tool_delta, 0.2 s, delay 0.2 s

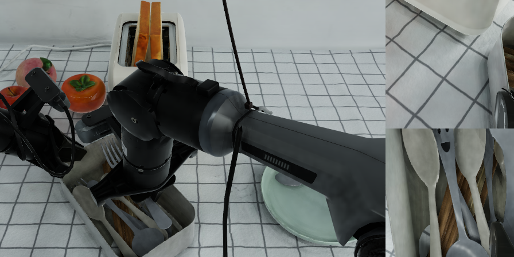R -57 458 353, -9 97 22, 82 -5 57, 11. L -173 464 438, 53 74 41, 62 -1 -78, 2. Camera 520, 2 68 73, 100 -2 0

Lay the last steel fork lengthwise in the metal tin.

R495499524499497501489 L500500500500500500498
